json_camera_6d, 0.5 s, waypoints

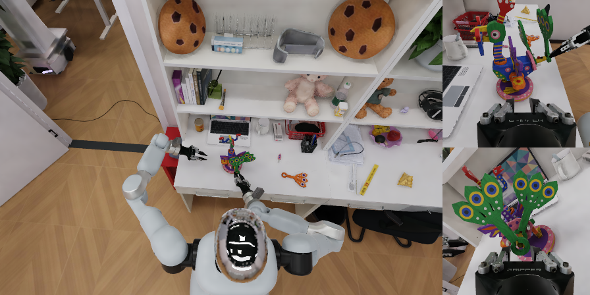R 97 158 1431, -29 -57 77, 79 31 53, 36. L -96 61 1463, 84 28 46, -1 86 -50, 28. Camera 1442, -1 -49 -87
{"right": {"position": [0.097, 0.158, 1.431], "rotation": [0.542, -0.761, -0.358, 0.789, 0.314, 0.527], "gripper": 0.036}, "left": {"position": [-0.096, 0.061, 1.463], "rotation": [0.544, -0.415, -0.729, -0.015, 0.864, -0.503], "gripper": 0.028}}

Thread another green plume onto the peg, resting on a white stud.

{"right": {"position": [0.095, 0.155, 1.435], "rotation": [0.542, -0.760, -0.360, 0.789, 0.312, 0.529], "gripper": 0.000}, "left": {"position": [-0.096, 0.061, 1.463], "rotation": [0.544, -0.416, -0.729, -0.015, 0.863, -0.504], "gripper": 0.027}}
